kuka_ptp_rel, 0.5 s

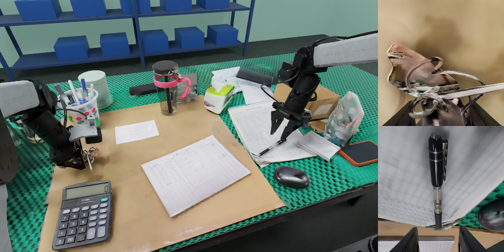R joints -3 117 91 -72 -20 66, 355 -296 69, -11 34 -93, -95 -32 0, 35. L joints 2 131 108 -64 14 84, 455 309 40, 6 -24 -97, -99 -15 -3, 46. Camera -48 128 512, 74 -23 -63, -30 -96 0

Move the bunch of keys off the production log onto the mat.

R: PTP_REL {A1 -0.03, A2 0.38, A3 0.60, A4 -0.55, A5 0.06, A6 -0.42}
R: GRIP(33.7)
L: PTP_REL {A1 0.00, A2 -0.03, A3 0.14, A4 0.03, A5 -0.02, A6 -0.34}
L: GRIP(0.0)
